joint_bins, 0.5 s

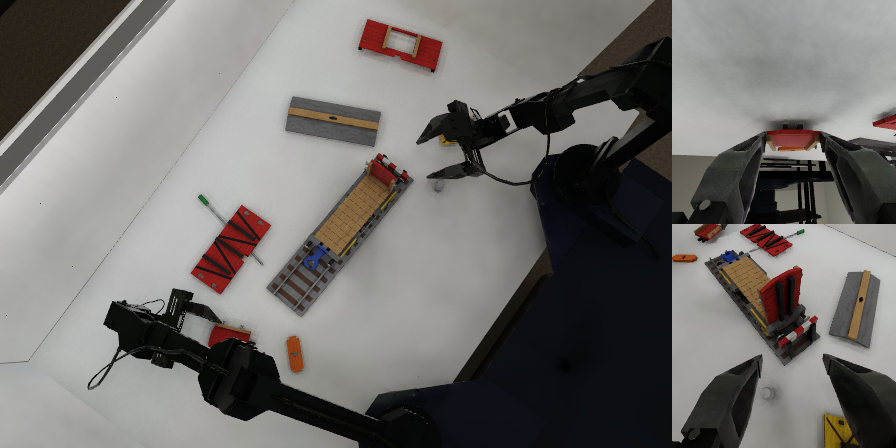R joints -1 1 70 -67 -38 25, 263 -171 108, 49 58 -65, 76 -65 -1, 69. L joints 14 59 -28 -6 99 -8, 405 374 27, -59 -26 -76, 40 -92 1, 61. Camera 177 251 1280, 13 -17 -98, -80 -60 0

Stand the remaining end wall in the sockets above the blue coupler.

128 128 128 128 128 128 255 121 80 168 133 106 97 73
